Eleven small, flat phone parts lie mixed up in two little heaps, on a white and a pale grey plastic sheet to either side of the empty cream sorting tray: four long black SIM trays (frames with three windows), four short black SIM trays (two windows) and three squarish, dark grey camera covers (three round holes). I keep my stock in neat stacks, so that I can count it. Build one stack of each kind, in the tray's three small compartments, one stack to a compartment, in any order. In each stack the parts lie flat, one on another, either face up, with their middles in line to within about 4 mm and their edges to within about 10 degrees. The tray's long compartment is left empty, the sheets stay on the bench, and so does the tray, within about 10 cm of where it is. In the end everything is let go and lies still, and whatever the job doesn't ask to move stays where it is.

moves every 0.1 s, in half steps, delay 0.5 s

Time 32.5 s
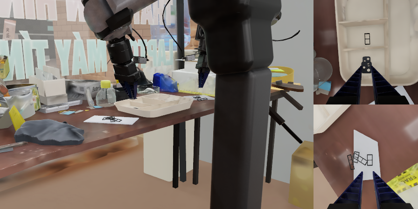C512 R553557619476595478476516596025e625466615 L478558553525593527571501430024e465482471

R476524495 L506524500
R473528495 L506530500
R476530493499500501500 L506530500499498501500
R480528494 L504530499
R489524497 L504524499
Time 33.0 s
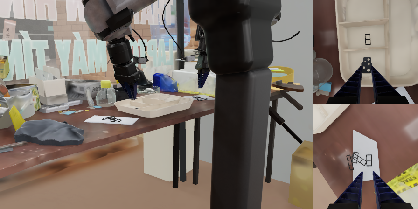C512 R551559619476595478477516596025e623469615 L478560554525593527572501430024e465483472

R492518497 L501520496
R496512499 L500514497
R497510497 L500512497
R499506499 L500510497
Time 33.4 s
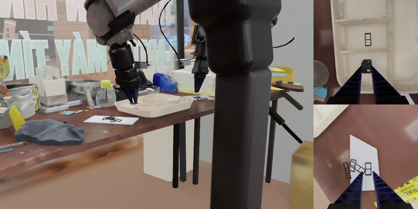C512 R547565618475594478477517596025e620473615 L479565554525593527572501431024e466484473

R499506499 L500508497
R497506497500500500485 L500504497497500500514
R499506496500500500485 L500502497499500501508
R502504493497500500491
